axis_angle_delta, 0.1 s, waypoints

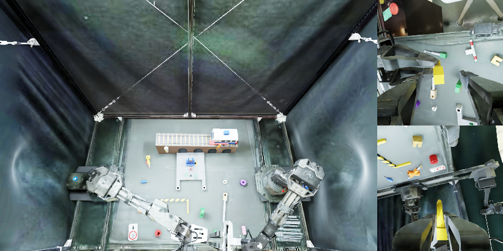R -270 -70 215, 4 89 -46, -97 15 20, 9. L -263 -42 239, -25 -42 -87, 4 89 -44, 49. Camera -228 7 1228, 44 0 -90, 0 -100 0

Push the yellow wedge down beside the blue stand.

right position: 0.0 0.0 0.0; rotation: -0.03 -0.39 -0.92 0.5; gripper: 0.0
left position: -0.3 0.1 0.6; rotation: -0.61 0.48 -0.63 0.7; gripper: 5.0
